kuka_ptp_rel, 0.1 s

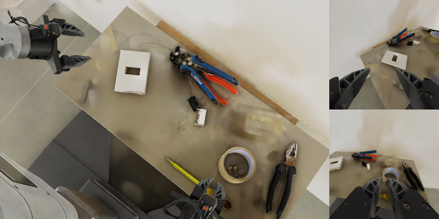R joints -140 -70 87 -111 14 4 -3, 257 -220 161, 80 13 -58, 16 -99 1, 15. L joints 84 -22 -26 -93 -49 -10 4, 331 248 134, 63 -41 -66, -57 -82 -2, 62. Camera 133 -180 1105, 20 16 -97, 63 -78 0

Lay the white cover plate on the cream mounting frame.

R: GRIP(14.2)
L: PTP_REL {A1 0.69, A2 0.45, A3 -0.14, A4 -0.35, A5 -0.31, A6 -0.51, A7 0.27}
L: GRIP(62.9)
